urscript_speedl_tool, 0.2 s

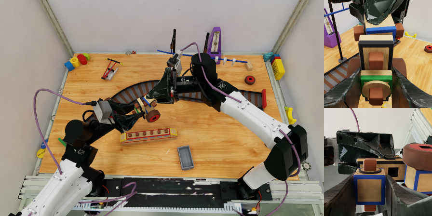R -50 611 410, -99 17 5, 17 98 14, 31. L -93 639 378, 84 -26 47, 49 0 -87, 31. Camera 953, -2 86 51, 100 2 0

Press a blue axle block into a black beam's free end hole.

speedl(in_tool([-0.002, -0.001, 0.000, 0.00, 0.00, 0.00]), a=5) # right
rq_move(202) # right
speedl(in_tool([0.000, 0.000, 0.000, 0.00, 0.00, 0.00]), a=5) # left
rq_move(199) # left
